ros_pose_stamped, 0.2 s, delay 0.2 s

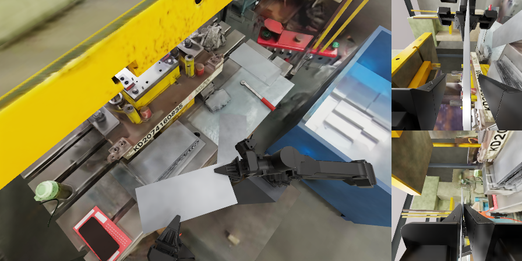R 171 -131 240, 65 75 8, 5 6 -100, 1. L 167 41 249, 38 -92 3, 1 -3 -100, 49. Camera 150 -13 821, 25 -27 -93, -74 -67 0
right_pose: {position: {x: 0.1707, y: -0.1312, z: 0.2400}, orientation: {x: -0.636, y: 0.237, z: -0.256, w: 0.688}}
right_gripper: {position: 0.0008}
left_pose: {position: {x: 0.1671, y: 0.0410, z: 0.2490}, orientation: {x: -0.134, y: 0.683, z: -0.704, w: 0.139}}
left_gripper: {position: 0.0489}

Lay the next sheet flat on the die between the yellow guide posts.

right_pose: {position: {x: 0.1697, y: -0.1320, z: 0.2436}, orientation: {x: -0.626, y: 0.231, z: -0.261, w: 0.697}}
right_gripper: {position: 0.0000}
left_pose: {position: {x: 0.1669, y: 0.0420, z: 0.2469}, orientation: {x: -0.130, y: 0.686, z: -0.703, w: 0.136}}
left_gripper: {position: 0.0602}
